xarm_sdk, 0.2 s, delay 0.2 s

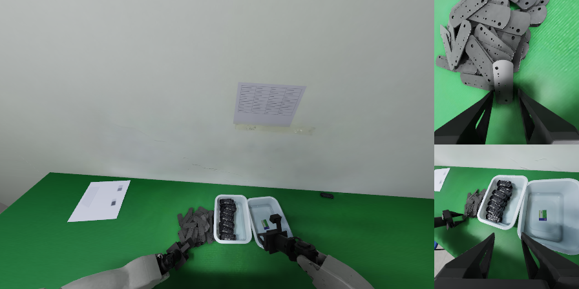R 400 -170 230, 55 39 -74, 28 -92 -27, 51. L 389 226 18, 47 -24 -85, -74 -63 -23, 46. Base. Camera 155 60 985, 76 -1 -65, 0 -100 2
right.set_servo_cartesian([400.3, -169.9, 230.4, -160.1, -37.9, 4.6])
right.set_gripper_position(478)
left.set_servo_cartesian([389.2, 226.1, 18.1, -164.6, -28.1, -57.0])
left.set_gripper_position(432)
base.move(0.0, 0.0, 0.0)

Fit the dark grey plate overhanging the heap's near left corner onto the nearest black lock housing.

right.set_servo_cartesian([400.3, -169.8, 230.5, -160.1, -37.9, 4.6])
right.set_gripper_position(473)
left.set_servo_cartesian([390.4, 224.3, 17.9, -164.6, -28.0, -57.0])
left.set_gripper_position(299)
base.move(-0.2, 0.2, 0.0)
